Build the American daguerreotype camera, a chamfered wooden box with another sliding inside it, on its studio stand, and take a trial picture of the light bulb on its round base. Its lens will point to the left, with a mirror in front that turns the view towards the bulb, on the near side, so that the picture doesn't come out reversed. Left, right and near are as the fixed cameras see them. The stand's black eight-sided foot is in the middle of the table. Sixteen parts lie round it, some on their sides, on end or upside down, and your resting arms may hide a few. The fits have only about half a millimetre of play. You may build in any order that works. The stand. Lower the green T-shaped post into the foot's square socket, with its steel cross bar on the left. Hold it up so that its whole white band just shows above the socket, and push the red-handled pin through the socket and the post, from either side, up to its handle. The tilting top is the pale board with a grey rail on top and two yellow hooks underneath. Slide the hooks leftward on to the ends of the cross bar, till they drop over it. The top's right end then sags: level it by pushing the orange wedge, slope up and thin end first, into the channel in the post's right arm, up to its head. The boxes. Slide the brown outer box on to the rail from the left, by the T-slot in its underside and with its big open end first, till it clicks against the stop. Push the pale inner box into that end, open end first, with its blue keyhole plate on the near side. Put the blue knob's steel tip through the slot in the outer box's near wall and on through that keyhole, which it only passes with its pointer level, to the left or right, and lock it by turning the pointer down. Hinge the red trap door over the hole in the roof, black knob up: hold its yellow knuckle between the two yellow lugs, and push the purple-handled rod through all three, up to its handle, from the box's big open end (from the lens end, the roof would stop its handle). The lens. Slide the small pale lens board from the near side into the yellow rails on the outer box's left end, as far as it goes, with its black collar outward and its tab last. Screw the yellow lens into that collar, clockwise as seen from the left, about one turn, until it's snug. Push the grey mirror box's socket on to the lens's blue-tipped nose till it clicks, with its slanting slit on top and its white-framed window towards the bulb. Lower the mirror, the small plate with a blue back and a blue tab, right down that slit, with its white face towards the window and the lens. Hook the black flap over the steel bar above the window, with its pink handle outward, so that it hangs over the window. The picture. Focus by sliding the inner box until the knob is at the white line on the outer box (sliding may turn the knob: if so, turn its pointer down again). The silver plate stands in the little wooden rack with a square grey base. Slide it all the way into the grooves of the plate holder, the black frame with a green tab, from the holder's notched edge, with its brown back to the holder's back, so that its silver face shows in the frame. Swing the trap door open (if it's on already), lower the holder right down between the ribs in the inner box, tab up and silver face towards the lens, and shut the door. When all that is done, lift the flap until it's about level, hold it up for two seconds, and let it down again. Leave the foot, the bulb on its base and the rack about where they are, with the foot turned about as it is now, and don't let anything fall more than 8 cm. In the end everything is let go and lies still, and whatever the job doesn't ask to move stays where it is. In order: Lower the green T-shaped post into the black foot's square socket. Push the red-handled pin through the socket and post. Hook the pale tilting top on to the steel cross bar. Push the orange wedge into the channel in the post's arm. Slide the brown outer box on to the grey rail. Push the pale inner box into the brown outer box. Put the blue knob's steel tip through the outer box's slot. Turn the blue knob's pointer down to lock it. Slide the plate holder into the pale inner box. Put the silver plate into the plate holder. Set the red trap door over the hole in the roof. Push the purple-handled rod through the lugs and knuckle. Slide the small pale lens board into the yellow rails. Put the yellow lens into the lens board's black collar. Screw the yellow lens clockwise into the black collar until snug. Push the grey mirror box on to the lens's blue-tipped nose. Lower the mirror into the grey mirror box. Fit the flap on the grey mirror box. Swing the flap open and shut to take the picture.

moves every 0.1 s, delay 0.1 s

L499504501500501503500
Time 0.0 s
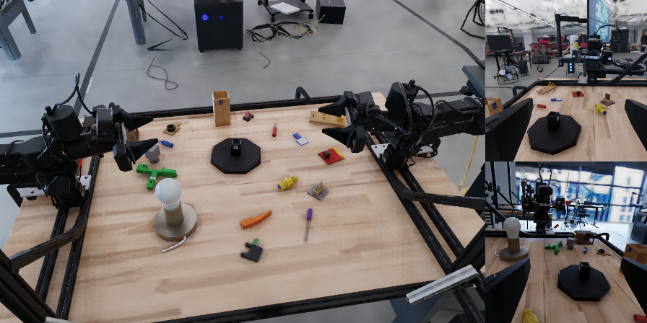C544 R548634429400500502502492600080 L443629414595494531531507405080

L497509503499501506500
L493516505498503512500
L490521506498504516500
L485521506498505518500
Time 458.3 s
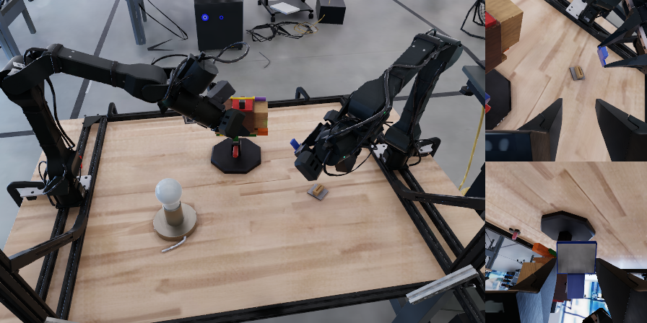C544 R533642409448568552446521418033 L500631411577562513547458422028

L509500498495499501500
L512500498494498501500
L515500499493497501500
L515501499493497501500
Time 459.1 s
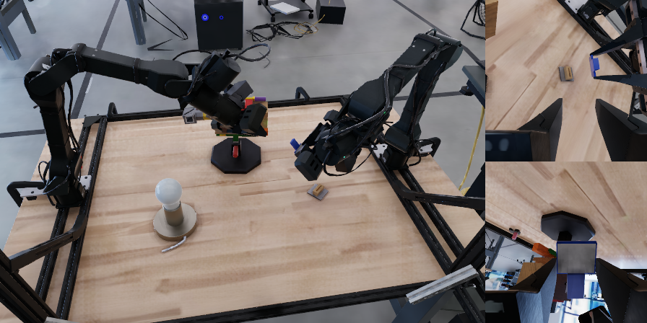C544 R533642409448568552446521418033 L510631410576565508552447434028

L512501501495499501500
L511500499496499500500
L510500500496499500500
L509500500497499501500
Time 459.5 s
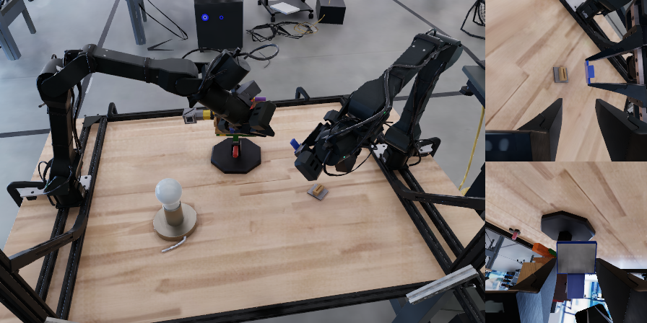C544 R533642409448568552446521418033 L514631410575566505554444437028

L508501499497499501500
L507500500497499500500
L507501500497499500500
L506500500
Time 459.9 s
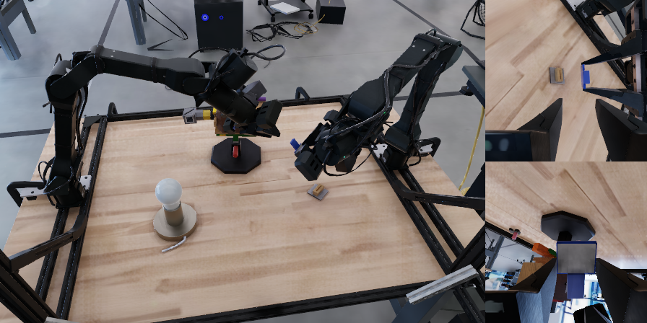C544 R533642409448568552446521418033 L518632410575567503555441441028

L505501500498499501500
L505501500
L505501500498499500500
L505499500
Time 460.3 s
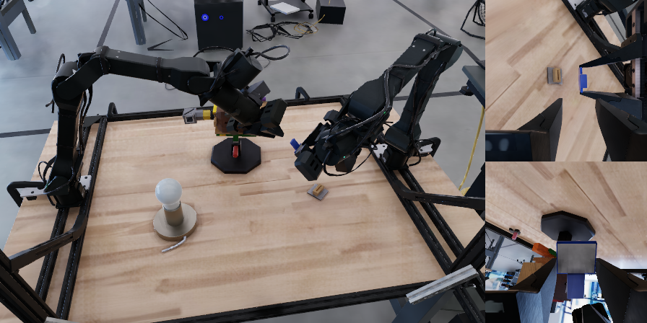C544 R533642409448568552446521418033 L520632410574567503556440443028

L505501501498499500500
L505499500
L505501500498500501500
L505500499
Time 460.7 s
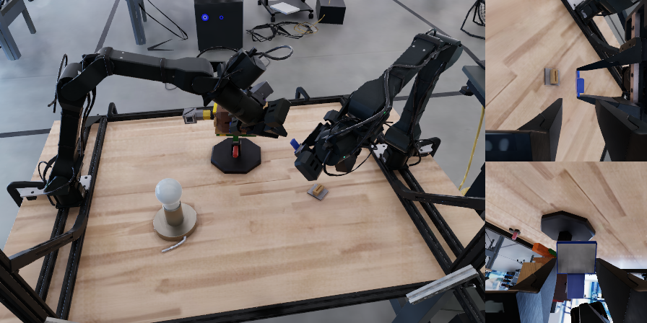C544 R533642409448568552446521418033 L522632410574567502557439445028

L505500500498499500500
L504501501
L503501501
hold
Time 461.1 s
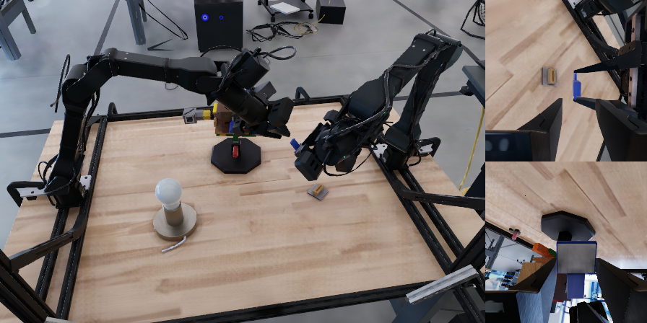C544 R533642409448568552446521418033 L523632410574567501557438447028

hold
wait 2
L503502500
L506504500500500501500
L509508500
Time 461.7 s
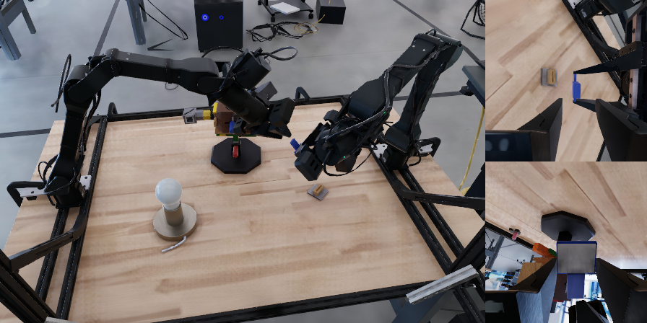C544 R533642409448568552446521418033 L524633410574567501557438447028

L510508500
L509508500
L507506499
L505504500
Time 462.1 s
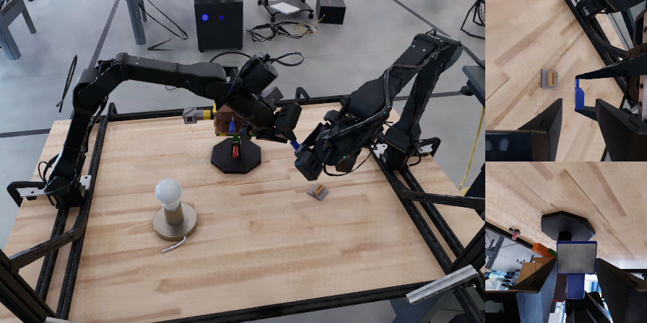C544 R533642409448568552446521418033 L528636410573568501558439447028

L505504500
L504503500
L504503499
L504502500
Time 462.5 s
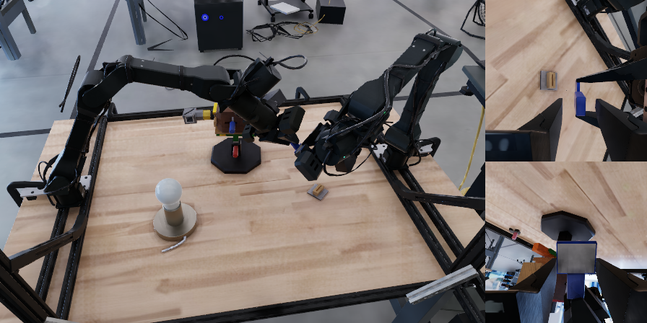C544 R533642409448568552446521418033 L530638410573568501558439446028

L503503500
L502501500499500499472
L502502500499500500472
L501502500500500500484
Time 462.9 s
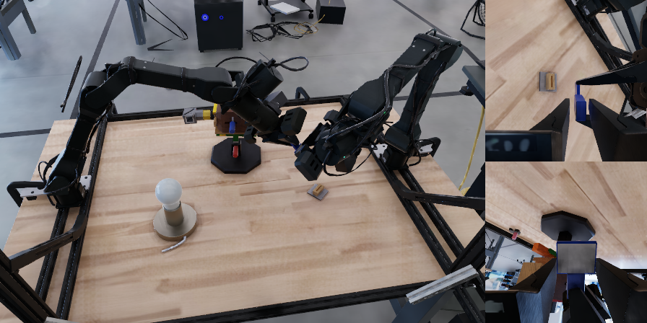C544 R533642409448568552446521418033 L531639410573568501558438447008

L501500499500500500493
L500502500500500500493
L500500500500500500493
hold
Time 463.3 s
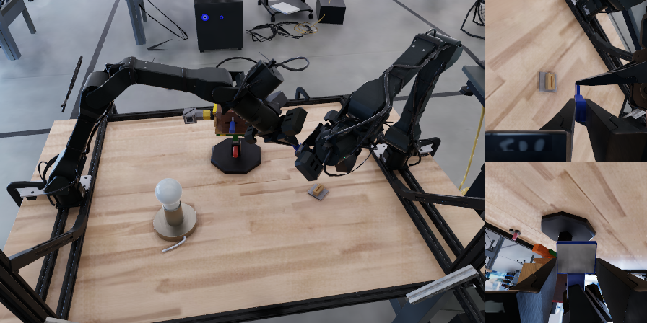C544 R533642409448568551446521418033 L531639410573568501558438447007

hold
hold
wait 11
R500500500500500500520
R501501500500500500520
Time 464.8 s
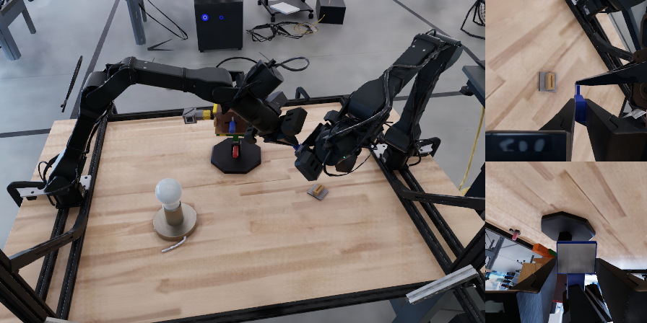C544 R533642409448568551446520418033 L531639410573568501558438447007

R500500500500500500518
hold
hold
hold
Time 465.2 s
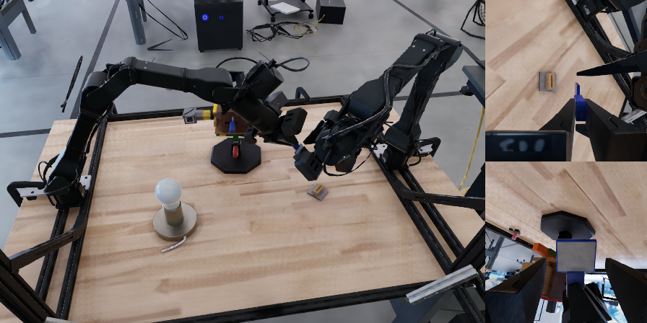C544 R533642409448568551446520418051 L531639410573568501558438447007

hold
R502499499
R503498498
R505494495
R507491493
R508490493
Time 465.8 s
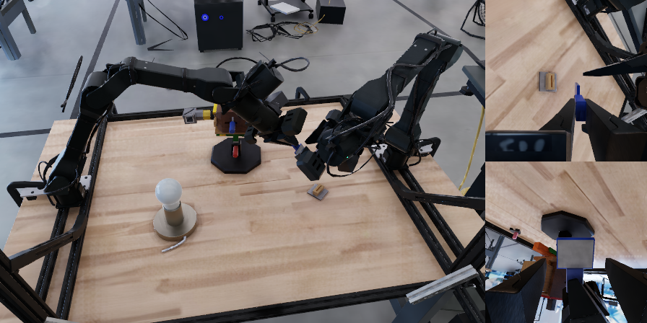C544 R534640407448568551446520418051 L531639410573568501558438447007

R506493495
R505493495
R506492494
R504495496
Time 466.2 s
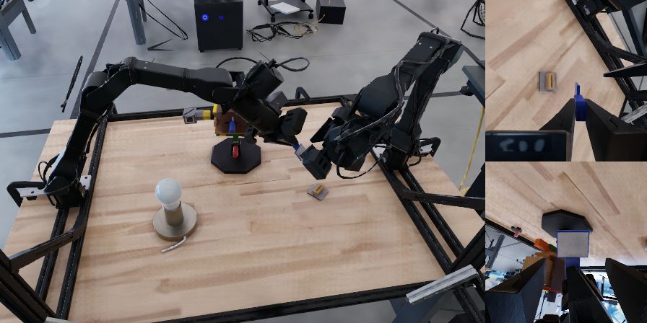C544 R536637405448568551446520418051 L531639410573568501558438447007

R502498499
hold
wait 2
L493495503501500501493
L486489507503500503493
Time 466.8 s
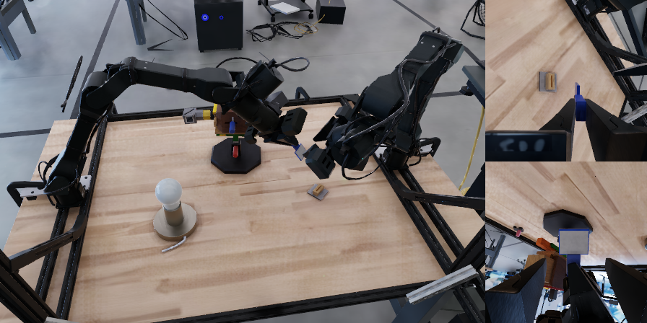C544 R537636405448568552446520418051 L531639410573568501558438447007

L471480514506500506493
L460474519508501508493
L460478520508501508493
L466483517507500507493
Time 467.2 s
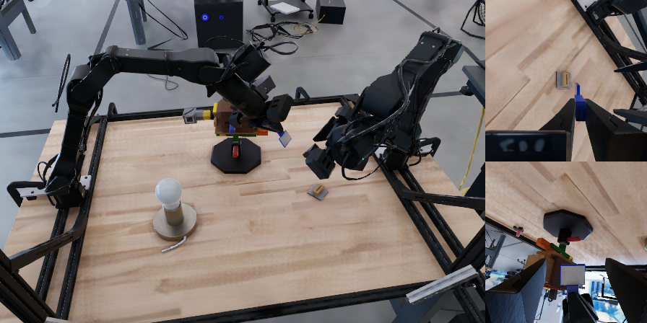C544 R537636405448568552446521418051 L519630416568574506562447442007

L468487515507500506493
L480491509504500504493
L479493510504500504493
L473493513505501506493
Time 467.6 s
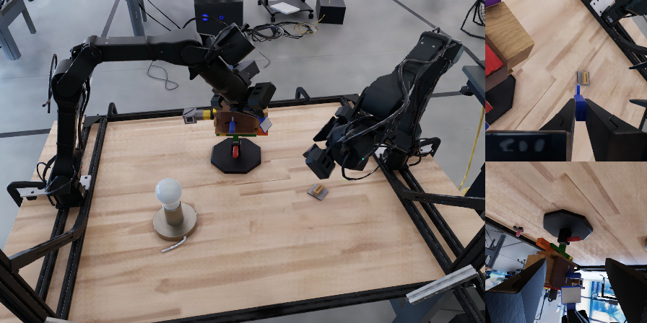C544 R537636405448568552446521418051 L508625421562578511565457438007

L467490516507501507493
L478494511505500504493
L479495510504500504493
L473495513505500506493
